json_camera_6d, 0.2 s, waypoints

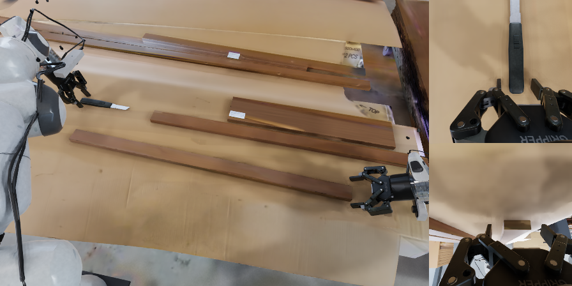R 424 154 857, -74 22 63, -24 80 -56, 88. L -521 -172 1099, 37 60 71, -22 80 -56, 58. Camera 812, -1 -58 -82
{"right": {"position": [0.424, 0.154, 0.857], "rotation": [0.624, 0.566, 0.540, -0.240, 0.795, -0.557], "gripper": 0.088}, "left": {"position": [-0.521, -0.172, 1.099], "rotation": [0.904, -0.049, -0.426, -0.221, 0.798, -0.561], "gripper": 0.058}}

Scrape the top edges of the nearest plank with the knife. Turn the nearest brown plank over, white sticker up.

{"right": {"position": [0.425, 0.154, 0.854], "rotation": [0.620, 0.567, 0.543, -0.248, 0.798, -0.549], "gripper": 0.088}, "left": {"position": [-0.520, -0.173, 1.098], "rotation": [0.900, -0.061, -0.432, -0.213, 0.802, -0.558], "gripper": 0.058}}
